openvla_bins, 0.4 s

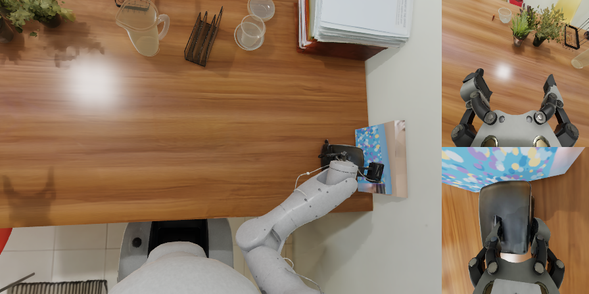R 476 74 949, 47 -10 88, -10 98 16, 60. L -673 -68 589, -24 -85 46, 96 -27 1, 111. Camera 921, 16 -9 -98

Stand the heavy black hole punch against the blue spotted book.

136 129 133 128 128 128 42 128 128 128 128 128 128 232
